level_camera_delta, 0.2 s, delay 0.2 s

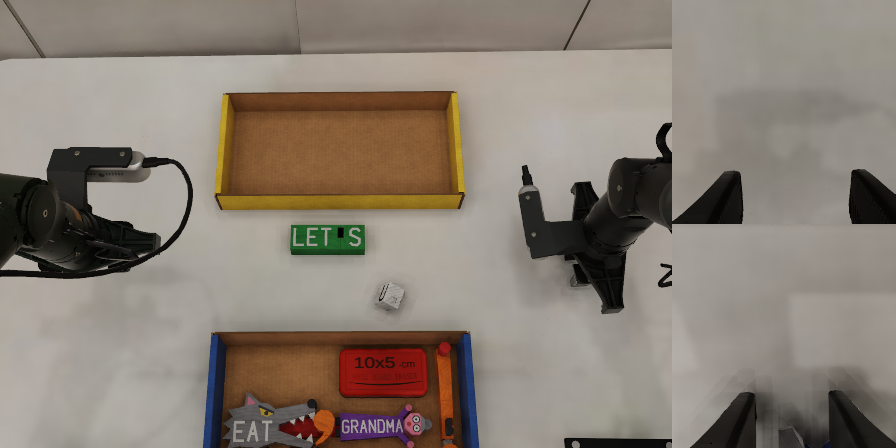R 293 841 301, -1 100 -2, -8 2 100, 29. L -280 730 280, 0 98 18, 100 0 -1, 47. Camera 857, -2 92 40, 100 2 0

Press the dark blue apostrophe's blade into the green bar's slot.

R500448501500500500501 L500500500500500500501
